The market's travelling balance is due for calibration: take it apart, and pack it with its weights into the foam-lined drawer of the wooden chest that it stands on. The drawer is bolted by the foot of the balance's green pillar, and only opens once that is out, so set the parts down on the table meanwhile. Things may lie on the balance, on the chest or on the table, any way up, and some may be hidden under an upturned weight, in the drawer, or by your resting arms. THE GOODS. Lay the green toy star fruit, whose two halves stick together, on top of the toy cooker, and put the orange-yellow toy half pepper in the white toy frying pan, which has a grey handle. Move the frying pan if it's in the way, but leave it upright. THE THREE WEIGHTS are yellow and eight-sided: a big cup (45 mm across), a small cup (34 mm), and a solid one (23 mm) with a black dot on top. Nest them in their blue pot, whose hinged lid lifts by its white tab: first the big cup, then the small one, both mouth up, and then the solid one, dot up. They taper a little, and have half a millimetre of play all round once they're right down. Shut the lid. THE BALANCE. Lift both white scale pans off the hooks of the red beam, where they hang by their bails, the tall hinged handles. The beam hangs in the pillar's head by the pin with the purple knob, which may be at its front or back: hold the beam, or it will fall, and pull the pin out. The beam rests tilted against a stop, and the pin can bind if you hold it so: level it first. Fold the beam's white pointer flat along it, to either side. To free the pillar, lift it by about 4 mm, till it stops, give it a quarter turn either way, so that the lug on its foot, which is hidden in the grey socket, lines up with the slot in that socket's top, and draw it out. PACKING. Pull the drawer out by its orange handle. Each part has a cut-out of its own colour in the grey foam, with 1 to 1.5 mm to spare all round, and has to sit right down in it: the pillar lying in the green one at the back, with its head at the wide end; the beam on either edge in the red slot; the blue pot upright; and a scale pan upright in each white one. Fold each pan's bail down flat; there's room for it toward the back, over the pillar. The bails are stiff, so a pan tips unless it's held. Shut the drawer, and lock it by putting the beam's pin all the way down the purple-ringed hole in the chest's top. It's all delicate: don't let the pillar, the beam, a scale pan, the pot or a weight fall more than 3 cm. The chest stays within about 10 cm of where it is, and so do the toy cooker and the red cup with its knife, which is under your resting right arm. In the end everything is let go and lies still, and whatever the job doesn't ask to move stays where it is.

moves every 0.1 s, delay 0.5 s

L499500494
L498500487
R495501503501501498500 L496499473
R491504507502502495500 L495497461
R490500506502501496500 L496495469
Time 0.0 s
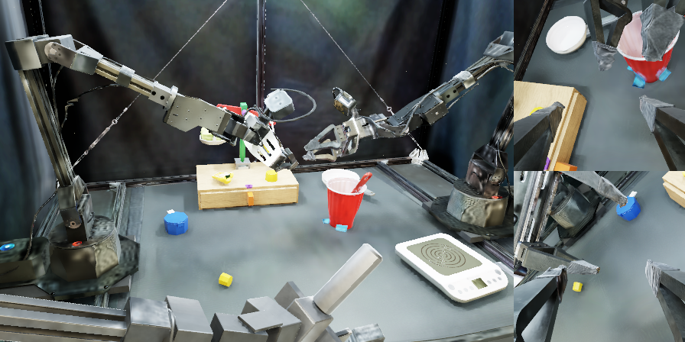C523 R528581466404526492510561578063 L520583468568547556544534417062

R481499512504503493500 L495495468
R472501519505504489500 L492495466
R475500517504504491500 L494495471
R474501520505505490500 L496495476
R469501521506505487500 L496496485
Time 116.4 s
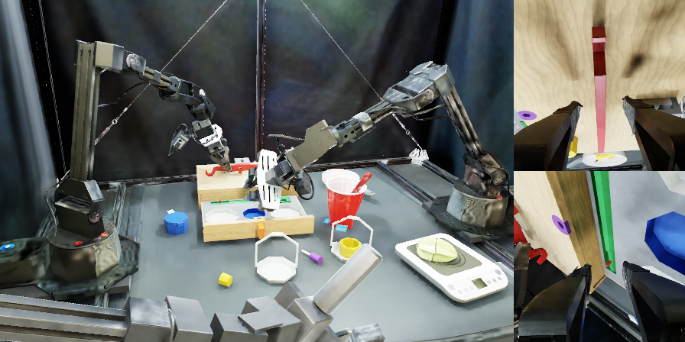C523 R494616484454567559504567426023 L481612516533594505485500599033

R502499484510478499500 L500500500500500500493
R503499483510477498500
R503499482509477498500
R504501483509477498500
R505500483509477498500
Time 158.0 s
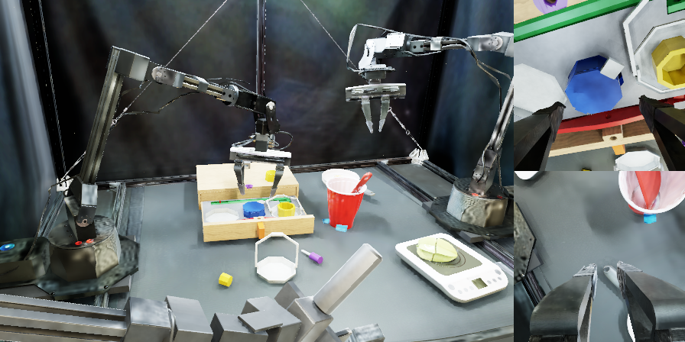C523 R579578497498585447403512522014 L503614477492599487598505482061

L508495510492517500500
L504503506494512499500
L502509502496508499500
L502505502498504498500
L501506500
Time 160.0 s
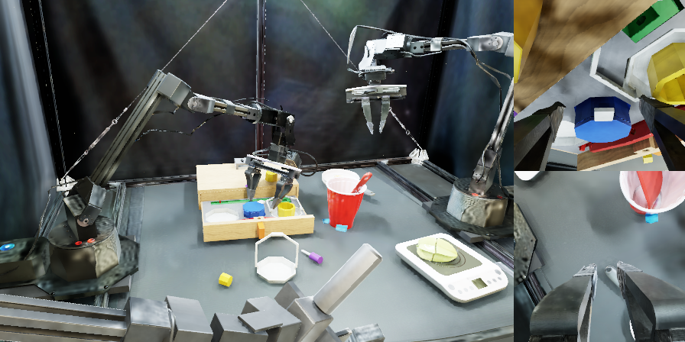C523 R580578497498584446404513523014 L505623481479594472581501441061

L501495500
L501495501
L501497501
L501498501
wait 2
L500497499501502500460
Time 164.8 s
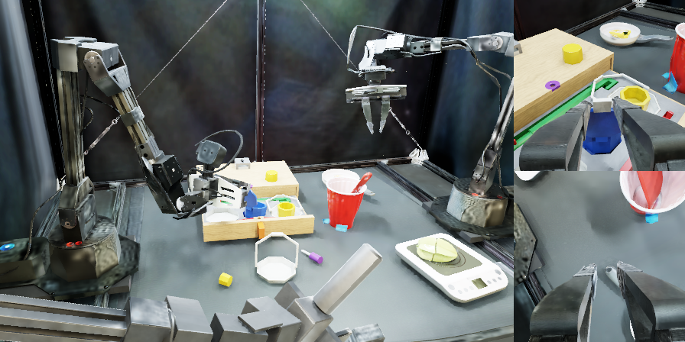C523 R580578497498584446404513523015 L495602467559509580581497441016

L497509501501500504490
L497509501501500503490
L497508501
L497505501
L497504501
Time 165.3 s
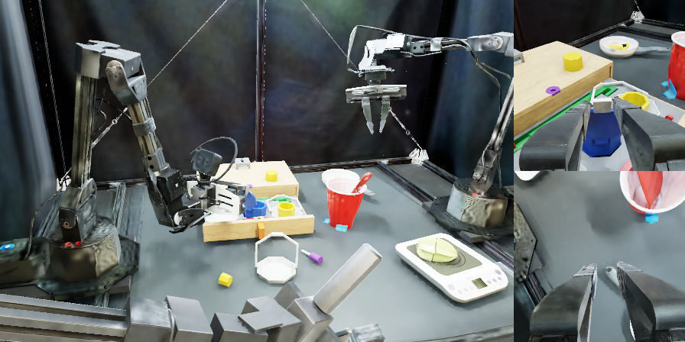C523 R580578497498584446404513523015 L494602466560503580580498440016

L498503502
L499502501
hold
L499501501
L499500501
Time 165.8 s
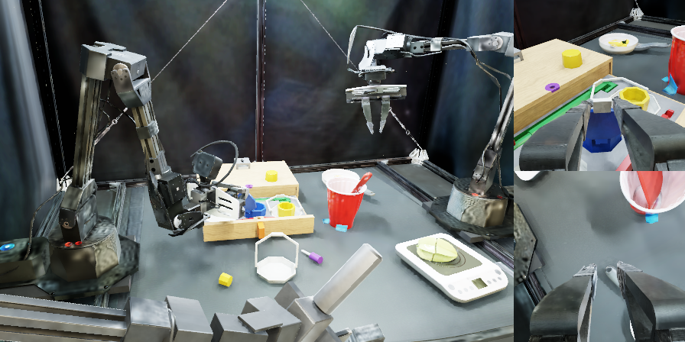C523 R580578497498584446404513523015 L494604466560503580580500440016

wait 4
L499500501503500498490
L500500501506500495490
L501500501509500493490
L502500501510500493490
L503500500507500495490
L504499500504500496490
L503499500501500496490
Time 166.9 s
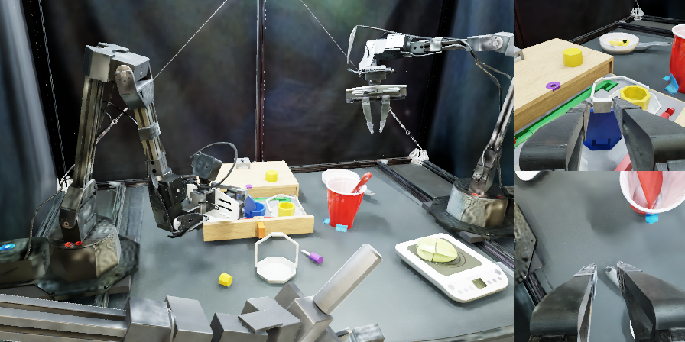C523 R580578497498584446404513523015 L494604466560500580580500440016

L503499500501501496490
L503499499501501496490
L502500499500501497490
L501499499500501497490
L502500498
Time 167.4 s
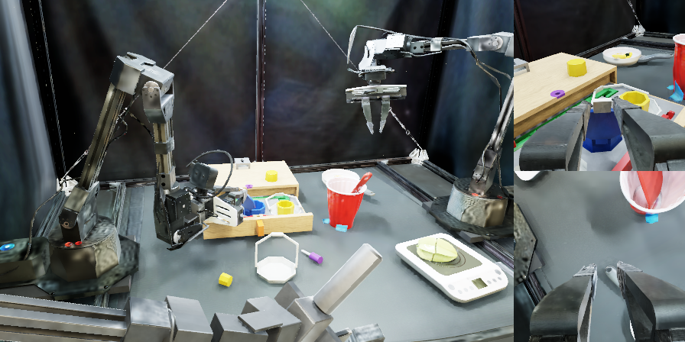C523 R580578497498584446404513523015 L493605466559492580581503441016

L502500498
L502499498500501500540
L502499499500501499540
L499501500500500500536
L499501500500500500516
hold
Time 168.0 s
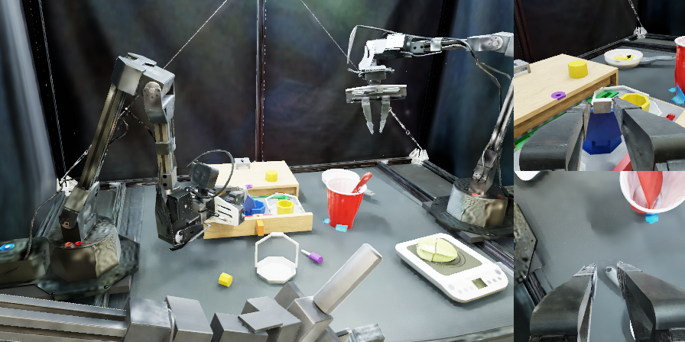C523 R580578497498584446404513523015 L494604467559491581581502441016

hold
L498500500
hold
hold
hold
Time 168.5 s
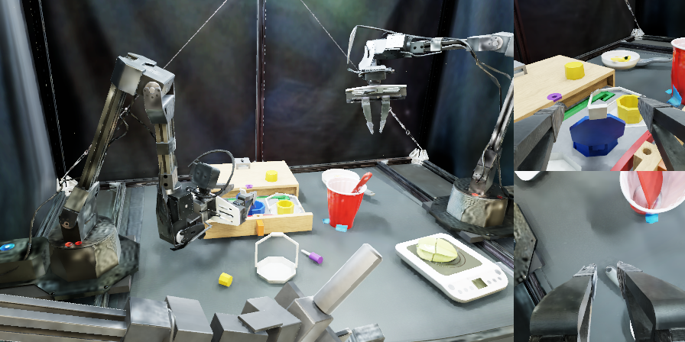C523 R580578497498584446404513523015 L495604466559491580580502441059

L497497498
L496495495500500501500
L495490494497498503500
L494486493495496506500
L499487496491494510500
L502490501487492513500
L508492505484491514500
L513492505483492513500
L517494506482493513500
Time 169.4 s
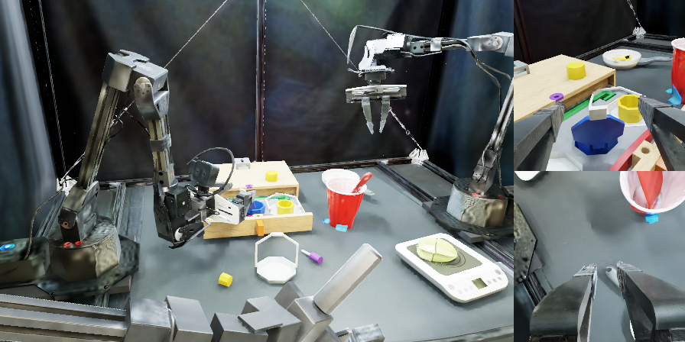C523 R580578497498584446404513523015 L494602465558494582582503442059

L518494508482493512500
L520495509481494511500
L521495510481495510500
L523496510480495509500
L524496510480496509500
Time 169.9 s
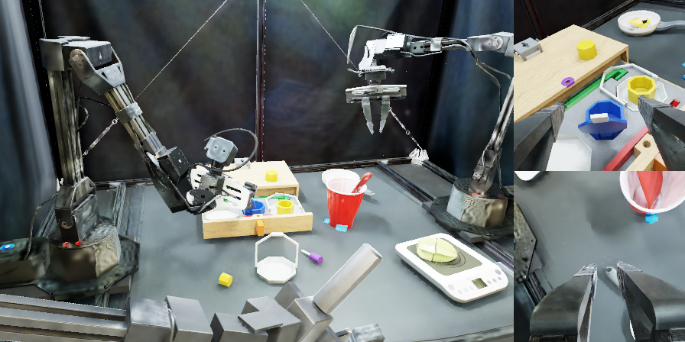C523 R580578497498584446404513523015 L495600466545525586586514451059

L525499511479497509500
L526502512479497508500
L526503512479498507500
L526502513479498507500
L526502513479499507500
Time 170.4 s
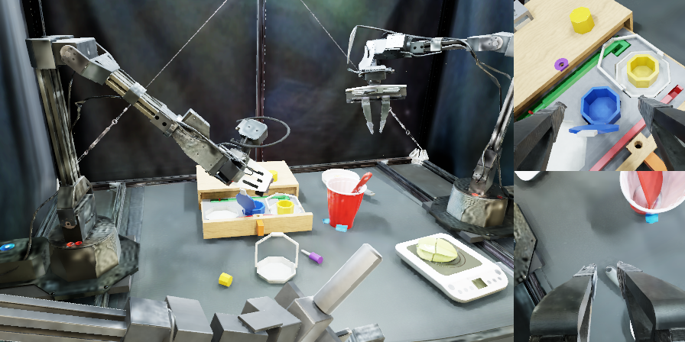C523 R580578497498584446404513523015 L501601469529557577586520453059

L526502514479499506500
L525501514479500505500
L524501514479501504500
L522501514479501503500
L521500514479501503500
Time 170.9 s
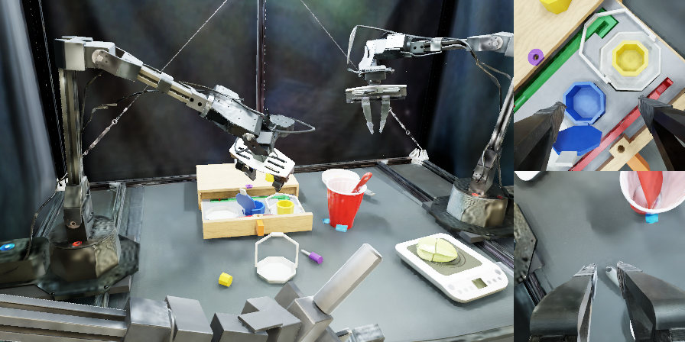C523 R580578497498584446404513523015 L509605473515582555583520448059

L519501513481501502500
L517502512482501501500
L514507510488501500500
L512510510493501498500
L510506509498501497500
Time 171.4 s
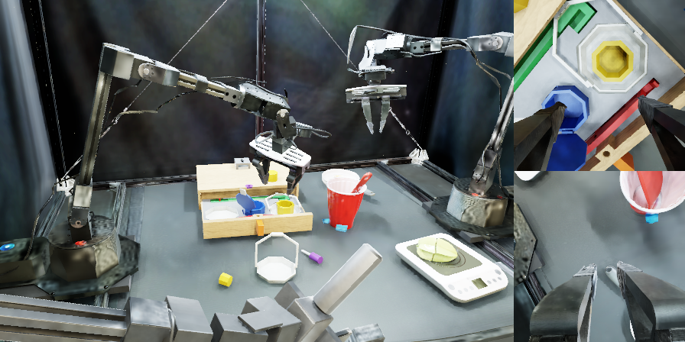C523 R580578497498584446404513523015 L516610477504597523580511440059

L509504509500500496500
L508501510502500495500
L508501510503500495500
L506501509502500496500
L504503508502500497500
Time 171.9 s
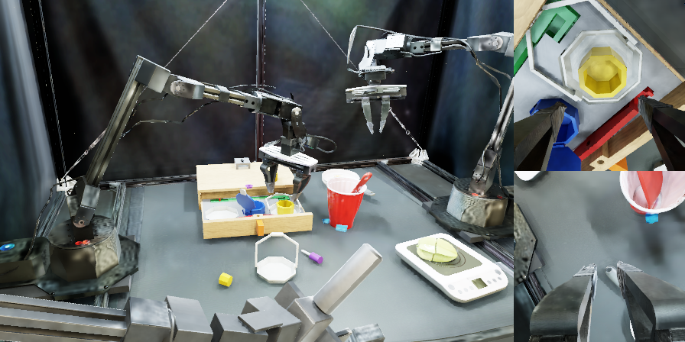C523 R580578497498584446404513523015 L519617478497600503578504438059

L503500508502500498500
L503500508502500498500
L503500508502500497500
L504500509502500497500
L504498507502500497500
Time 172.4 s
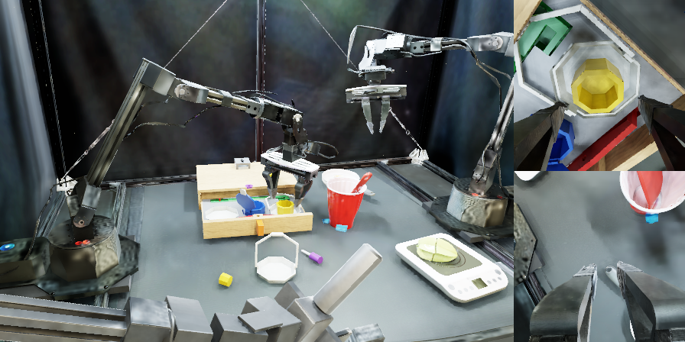C523 R580578497498584446404513523015 L520621478499600502578502438059

L503495508502500497500
L503493508502500497500
L503493508502500497500
L503493508502500497500
L504493507502500497500
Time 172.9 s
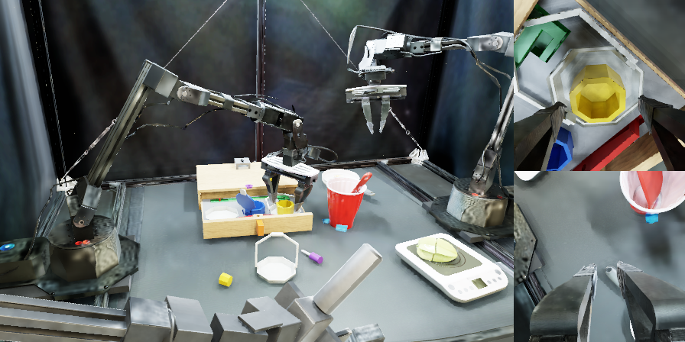C523 R580578497498584446404513523015 L520624479499600502578502438059

L503494506
L503493505
L502494504
L503495501
L503494501
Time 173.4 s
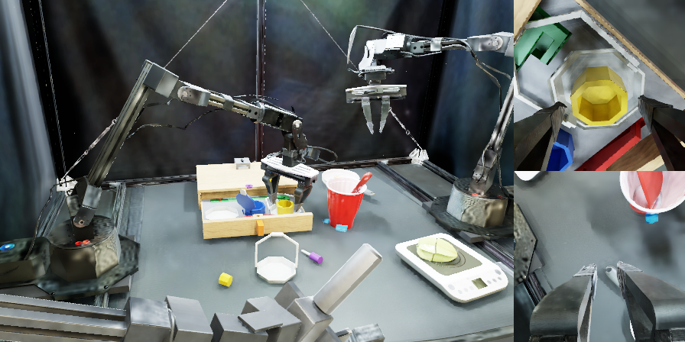C523 R580578497498584446404513523015 L520624479500600503578502438059

L502495501
L503493502
L503495501
L501498500
hold
hold
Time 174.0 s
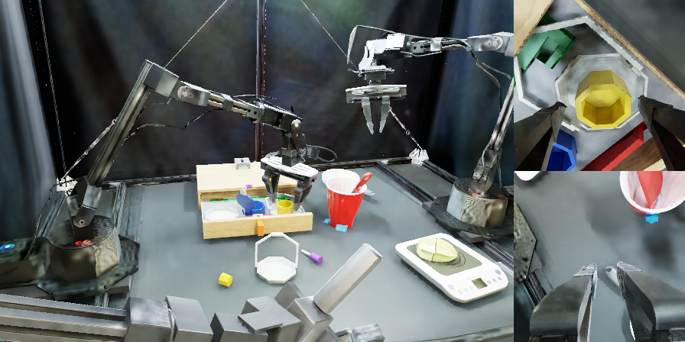C523 R580578497498584446404513523015 L520624480500600503578502438059

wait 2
L499500500500500500473
L500500499500500500473
L500500500500500500484
L500500500500500500489
L500501499500500500489
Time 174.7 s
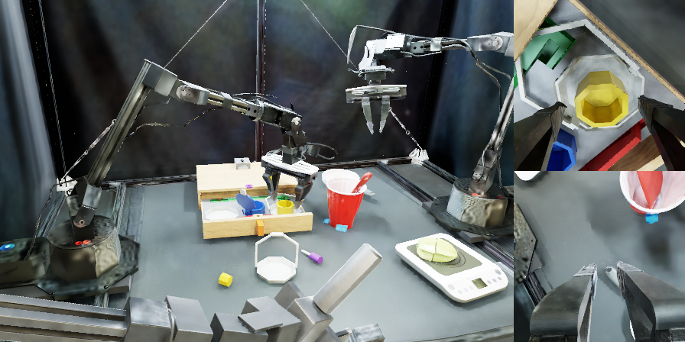C523 R580578497498584446404513523015 L521622481501600504578501438059

L500500500500500500489
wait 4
L500496499
L500492499
L500482499
L500474501
L494467499
L486465499502499498490
L474469498502498498490
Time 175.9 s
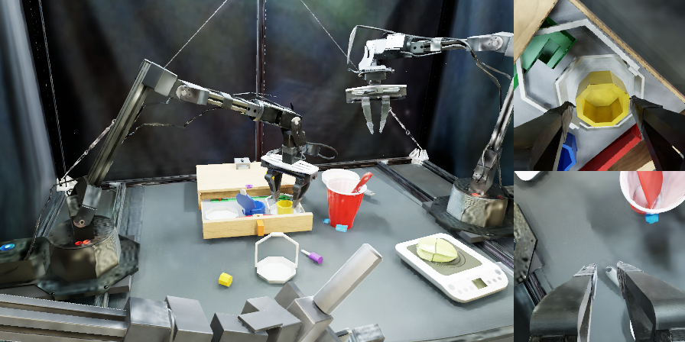C523 R580578497498584446404513523015 L520622480501600504578502438045

L465476496501498498490
L465484496
L467493496501498499490
L472500496
L475504496
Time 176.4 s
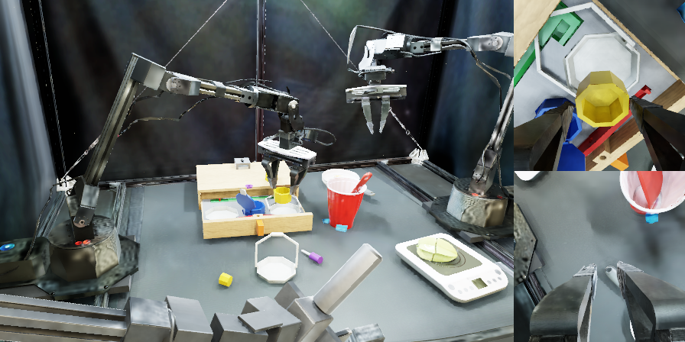C523 R580578497498584446404513523015 L517609479503600505578501438045

L483505498
L488510499500499501490
L493513498
L494515498
L495514499
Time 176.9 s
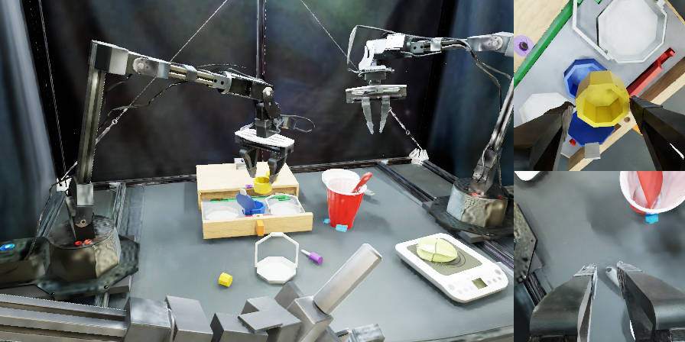C523 R580578497498584446404513523015 L504604477505600507580500440045

L496512499
L496513500
L497514500
L497513500
L496513500
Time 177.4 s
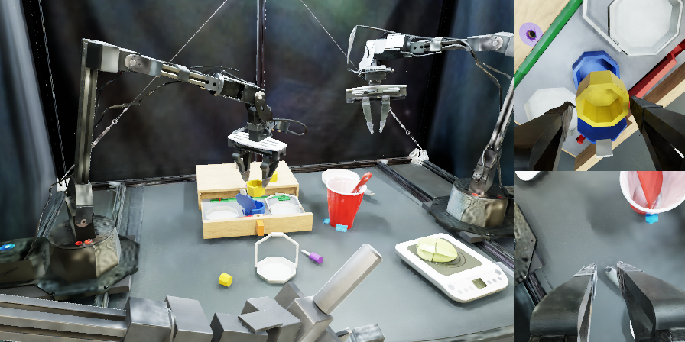C523 R580578497498584446404513523015 L501607477505600508580500440045

L497511499
L497510499
L497509499
L497509499
L497509499
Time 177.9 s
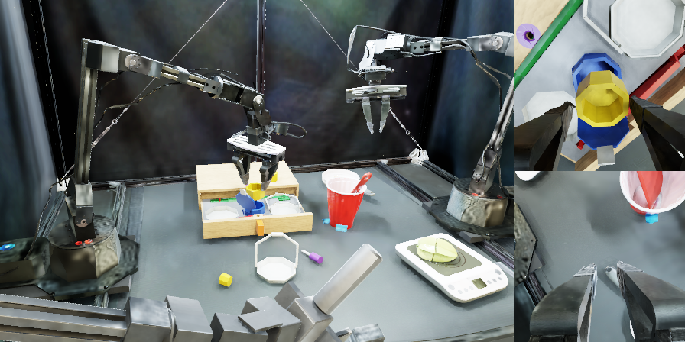C523 R580578497498584446404513523015 L501609477506599508580500440045

L497509500
L497508500
L499506499
L500503500
hold
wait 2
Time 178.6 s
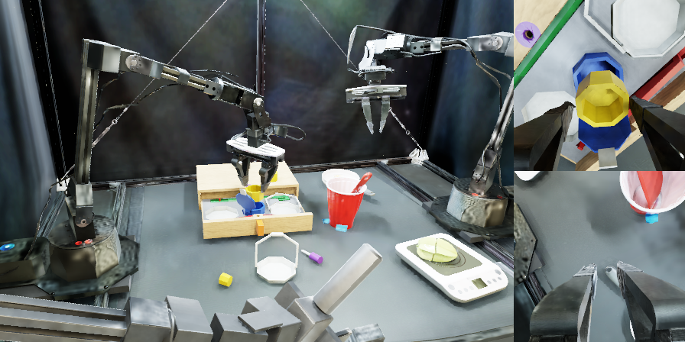C523 R580578497498584446404513523015 L500611477505600508580501440045

hold
L500503500499498501490
L501505500498497501490
L501506501497496502490
L502506502497495501490
L504502502498496500490
L504500502
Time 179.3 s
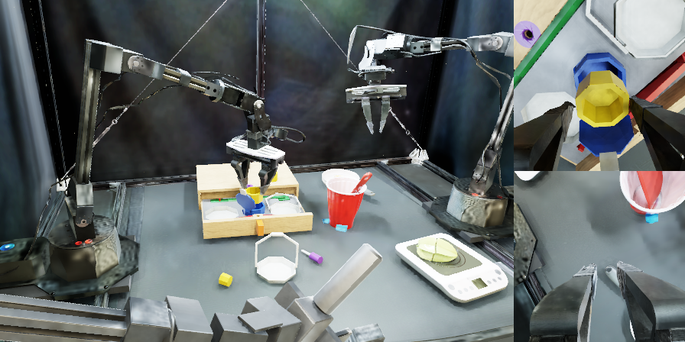C523 R580578497498584446404513523015 L500612477504600507581501441045

L504499502
L504498501
L503496501
L504496501
L503497501
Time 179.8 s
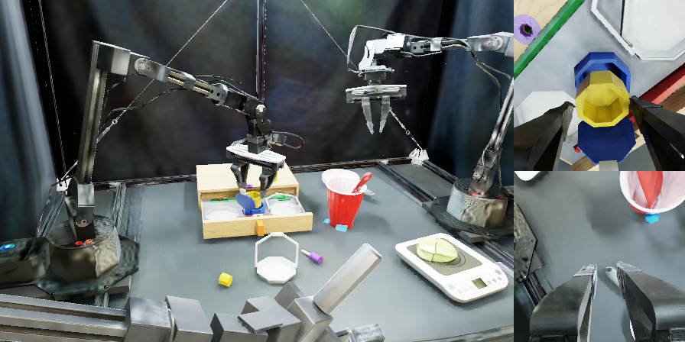C523 R580578497498584446404513523015 L499615477501600504583501445045

L502497501
hold
hold
hold
hold
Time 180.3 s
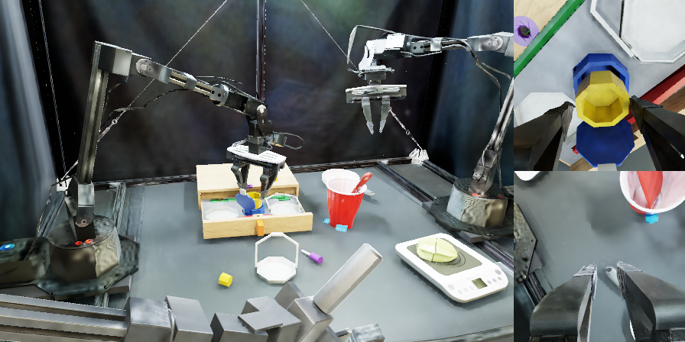C523 R580578497498584446404513523015 L500615477501600503584501445045

L499500501
hold
L499502501
L500504500
L500504500
L499505499
L499508499
L498509499
L498511498
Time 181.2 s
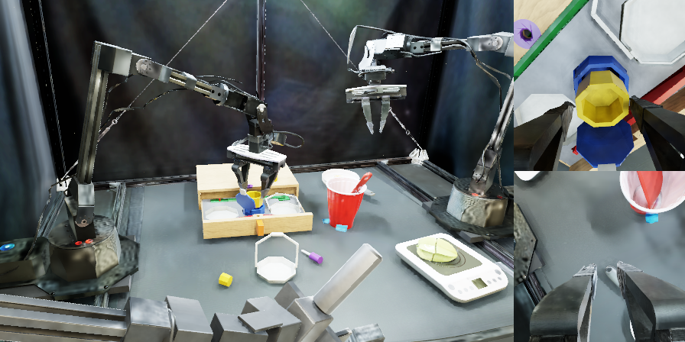C523 R580578497498584446404513523015 L500614478502600504584500445045

L497511498
L496514497
L500500500500500500490
hold
hold
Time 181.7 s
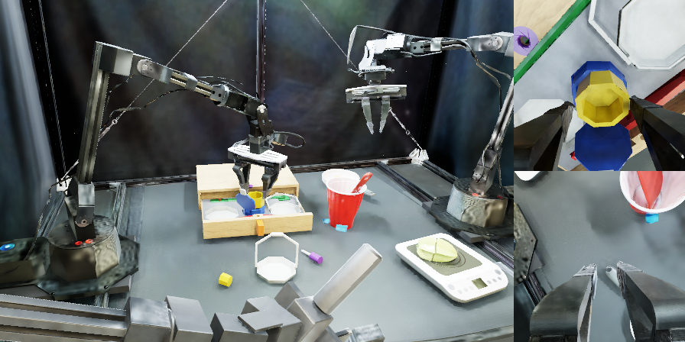C523 R580578497498584446404513523015 L501615478503600504584500445045

hold
hold
L498500499
L497501499499500502490
L496501498
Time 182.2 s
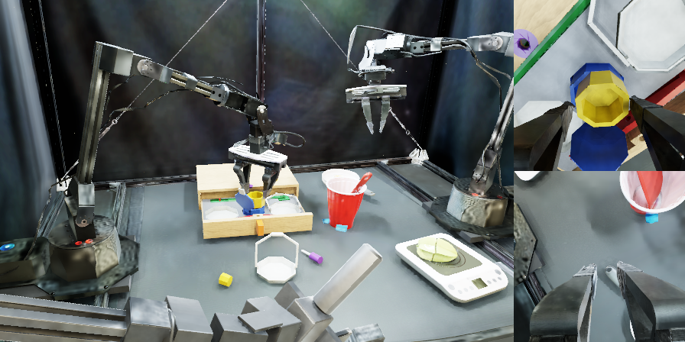C523 R580578497498584446404513523015 L501615478504600505584500445045

L495501498
L497501498499500502490
L496501499
L497502499
L499504500
L498505499
L498505499499500501490
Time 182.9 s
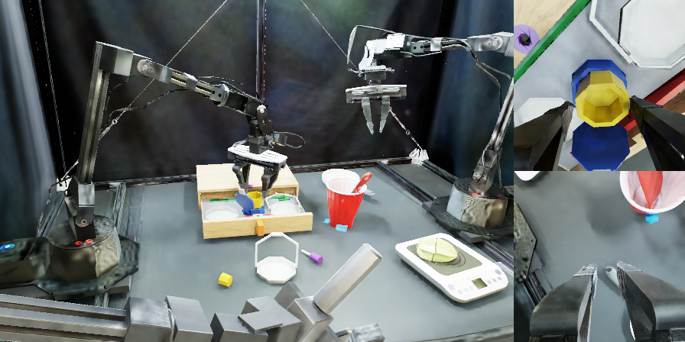C523 R580578497498584446404513523015 L500615478502600504584500446045

L498505499
L497504499
L499503499
L499502499
L499502499
hold
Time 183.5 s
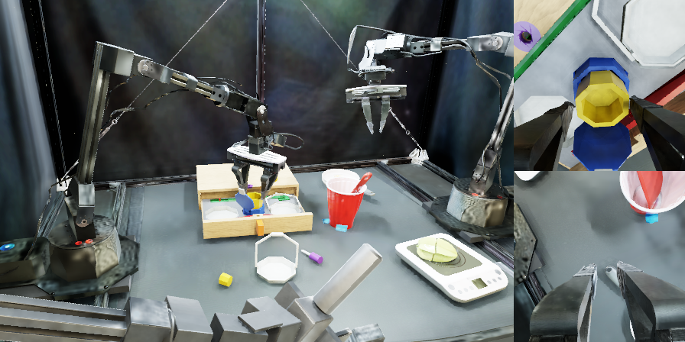C523 R580578497498584446404513523015 L500616478501600503584501446045

hold
L499503499
L499504499501501500490
L498508498501502500490
L497509498501503500490
L498510499501503500490
L499510499500503499490
L499508498
L499505498
L497503498
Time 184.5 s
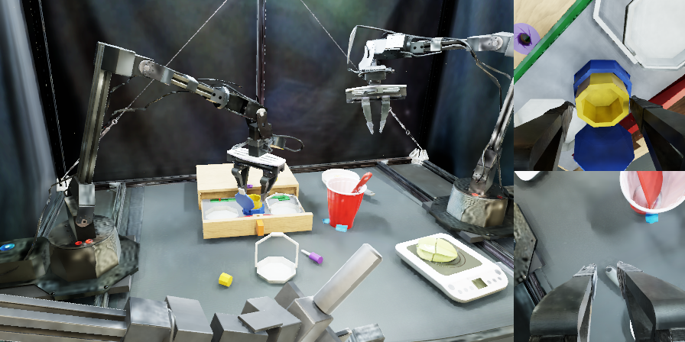C523 R580578497498584446404513523015 L500618478501600503583501445045

L499503498
L498502498
L498502498
L498502499
hold
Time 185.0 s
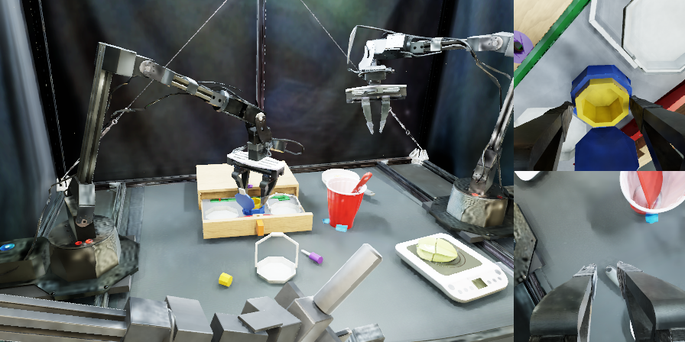C523 R580578497498584446404513523015 L500620478503600504582500443045

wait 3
L500500500500500500514
L500500499500500501509
L500500500500500501506
hold
hold
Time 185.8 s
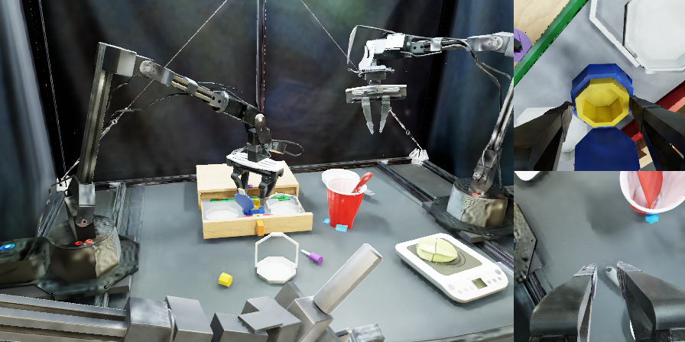C523 R580578497498584446404513523015 L500620477502600504582500443045

L502499500
L502499500
L501499501
L502494500
L501491500
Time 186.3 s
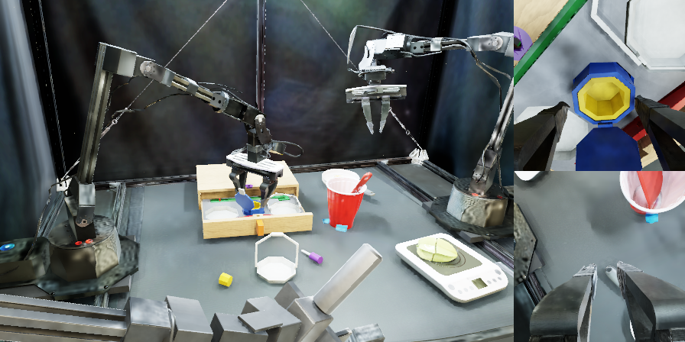C523 R580578497498584446404513523015 L499621477501600503582501442054

L502483500502499499500
L503476501504498498500
L506473502509496497500
L509473504514493497500
L511479506518492496500
L511483506519491496500
L511486507520491496500
L509488507520490497500
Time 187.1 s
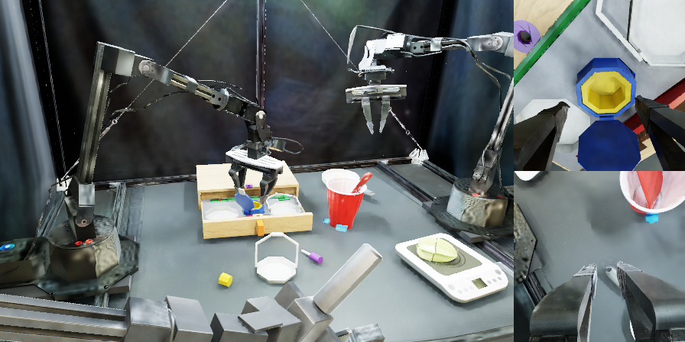C523 R580578497498584446404513523015 L499616478500600506584504445054

L509489507521491496500
L510490507521491496500
L510490508521492496500
L508491509520492496500
L508495508520492497500
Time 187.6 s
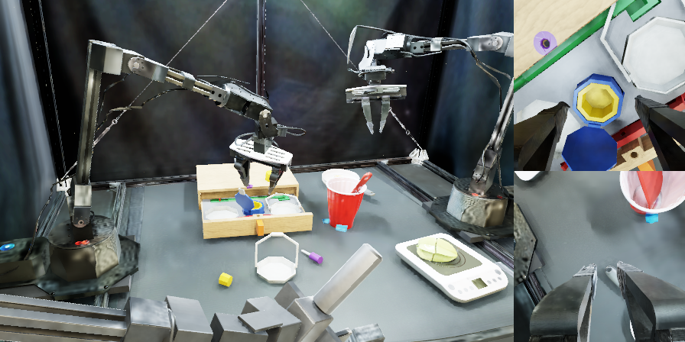C523 R580578497498584446404513523015 L504611481500594533592512463054

L506498508520491497500
L506497509521492497500
L506498509521492497500
L505499508521493498500
L505498509521492497500
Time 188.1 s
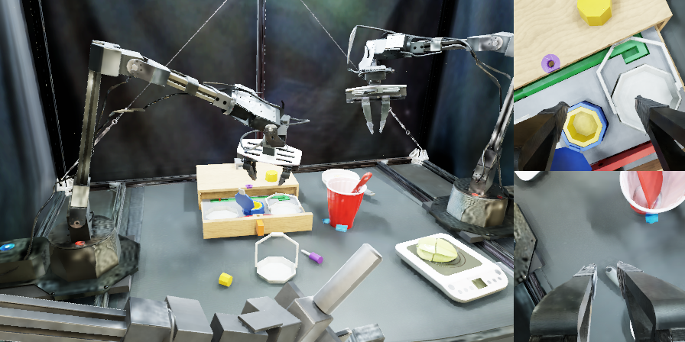C523 R580578497498584446404513523015 L509607485500580560598512484054

L505498511520493497500
L506498512519494496500
L504498514514496497500
L502500514509498499500
L500500513506499499500
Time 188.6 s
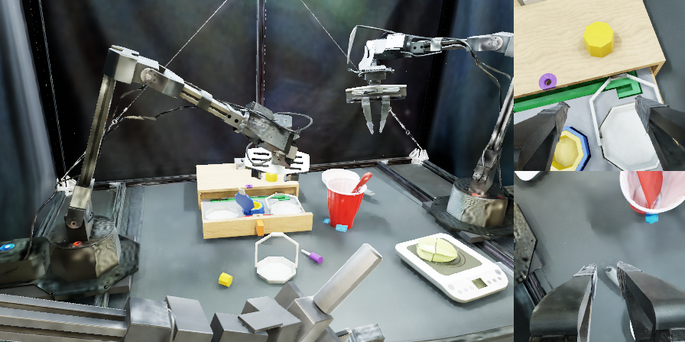C523 R580578497498584446404513523015 L512606488494559580600507502054

L499499512504499499500
L499499510503499500500
L498500510
L498500510
L498500511
